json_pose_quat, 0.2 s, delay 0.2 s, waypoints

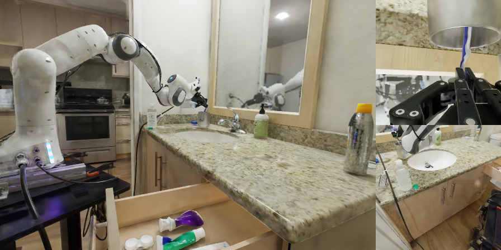R 906 -148 153, 87 -15 -46, 17 99 -1, 7. Camera -207 -820 192, 80 59 -14, 60 -80 3
{"arm": {"position": [0.906, -0.148, 0.153], "rotation": [0.515, 0.069, 0.853, -0.049], "gripper": 0.007}}

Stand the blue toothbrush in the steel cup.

{"arm": {"position": [0.912, -0.147, 0.155], "rotation": [0.523, 0.070, 0.848, -0.049], "gripper": 0.000}}
